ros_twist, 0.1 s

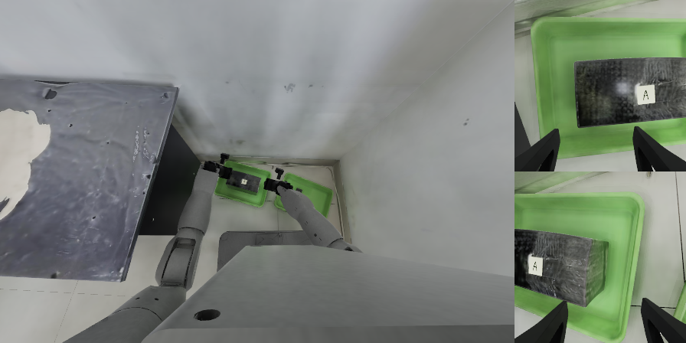R 460 -23 195, 42 30 -86, -14 -91 -39, 58. L 524 238 228, 28 -23 -93, -33 -93 13, 58. Base. Camera 160 60 1166, 37 -1 -93, -1 -100 1

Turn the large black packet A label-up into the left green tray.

right_twist: {linear: {x: -0.072, y: -0.029, z: 0.011}, angular: {x: -0.08, y: -0.10, z: 0.03}}
right_gripper: {position: 0.059}
left_twist: {linear: {x: -0.065, y: 0.001, z: 0.049}, angular: {x: -0.03, y: -0.22, z: 0.01}}
left_gripper: {position: 0.059}
cmd_vel: {linear: {x: 0.000, y: 0.000}, angular: {z: 0.00}}
